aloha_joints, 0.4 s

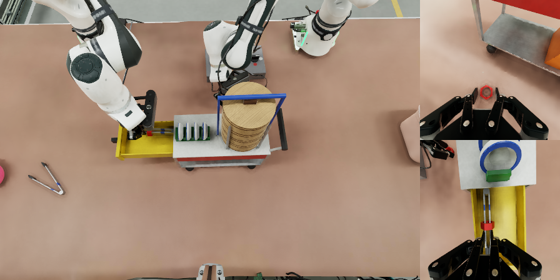R joints 18 12 12 -121 1 136 -60, 505 -233 171, 1 5 -100, 100 0 1, 16. L joints -72 29 11 -127 45 144 -133, 324 110 18, 41 25 -88, 52 -85 0, 50. Camera 829 27 933, -35 -2 -94, 0 100 -2
[-1.262, 0.506, 0.193, -2.210, 0.779, 2.518, -2.324, 0.56, 0.308, 0.217, 0.203, -2.104, 0.013, 2.367, -1.052, 0.18]

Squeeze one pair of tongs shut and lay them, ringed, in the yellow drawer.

[-1.262, 0.506, 0.191, -2.214, 0.779, 2.519, -2.324, 0.56, 0.247, 0.232, 0.234, -2.151, 0.154, 2.464, -1.221, 0.00]
